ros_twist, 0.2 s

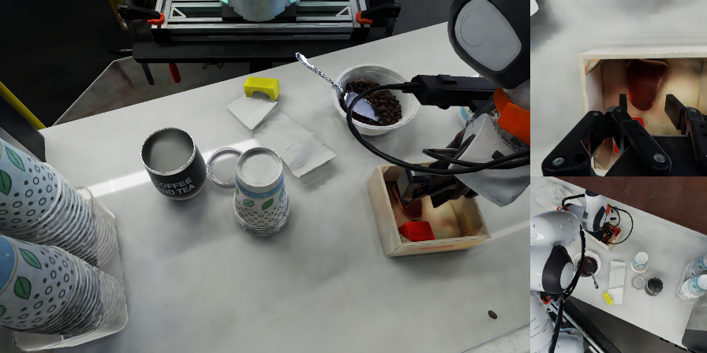R 534 257 43, -2 -14 -99, -5 99 -14, 44. Camera 745 21 532, -46 -1 -89, 0 100 -2

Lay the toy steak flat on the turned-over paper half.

twist: {linear: {x: 0.000, y: -0.006, z: -0.024}, angular: {x: -0.02, y: 0.01, z: -0.01}}
gripper: {position: 0.044}
